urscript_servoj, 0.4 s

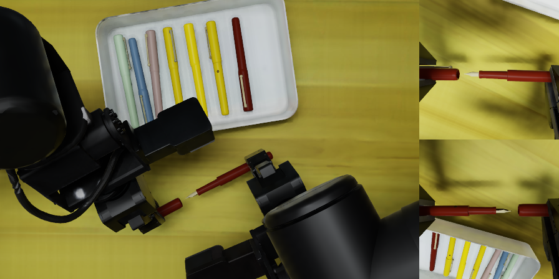R joints -87 -24 125 -135 -63 70 -34, 277 -53 80, 42 21 -88, 78 41 47, 12. L joints -81 39 -110 -109 105 64 5, 212 92 78, -42 -22 -88, -77 -42 47, 17. Camera 300 2 698, 2 2 -100, 0 -100 -2
servoj([-1.5265, -0.4188, 2.1735, -2.3612, -1.1000, 1.2155, -0.5925]) # right
rq_move(227) # right
servoj([-1.4159, 0.6805, -1.9151, -1.9059, 1.8315, 1.1197, 0.0809]) # left
rq_move(215) # left

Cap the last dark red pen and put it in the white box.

servoj([-1.5303, -0.4161, 2.1771, -2.3599, -1.1051, 1.2108, -0.5961]) # right
rq_move(255) # right
servoj([-1.4121, 0.6855, -1.9086, -1.9139, 1.7985, 1.1108, 0.0579]) # left
rq_move(255) # left
